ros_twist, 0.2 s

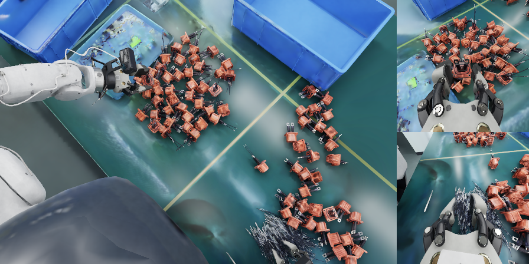R 324 -231 66, 10 93 -35, 99 -11 0, 30. L 406 415 110, 77 -43 -47, -53 -85 -8, 42. Camera 198 -28 1040, 21 21 -96, 70 -71 0

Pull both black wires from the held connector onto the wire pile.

right_twist: {linear: {x: 0.001, y: -0.012, z: 0.040}, angular: {x: 0.00, y: -0.01, z: 0.01}}
right_gripper: {position: 0.030}
left_twist: {linear: {x: 0.032, y: 0.136, z: -0.001}, angular: {x: -0.11, y: -0.07, z: 0.35}}
left_gripper: {position: 0.000}
